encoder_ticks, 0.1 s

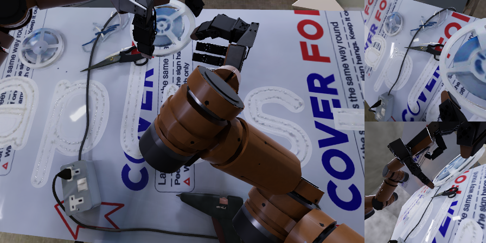R joints 144 -111 60 76 -23 -118 -28, 548 -177 139, 51 86 -5, 0 6 100, 61, tips -95 -72 151, -111 -134 154, -87 -153 152, -37 -91 43, -19 -109 35. L joints -148 -105 -101 45 -26 -36 -132, 567 -80 158, -20 11 -97, 95 -23 -22, 123, tips -85 32 170, -163 188 129, -138 210 128, -37 91 42, -19 109 35. Camera 227 -194 558, 24 9 -97, 8 -99 -7
3686,780,2732,2910,1785,709,1726,61,-95,-72,151,-111,-134,154,-87,-153,152,-37,-91,43,-19,-109,35,370,856,904,2561,1755,1643,546,123,-85,32,170,-163,188,129,-138,210,128,-37,91,42,-19,109,35

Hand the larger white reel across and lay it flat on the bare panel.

3690,808,2695,2920,1834,701,1759,60,-95,-72,151,-110,-133,154,-87,-153,152,-38,-91,42,-19,-109,35,359,862,917,2544,1750,1652,542,120,-85,32,171,-163,189,128,-138,211,127,-37,91,42,-19,109,34
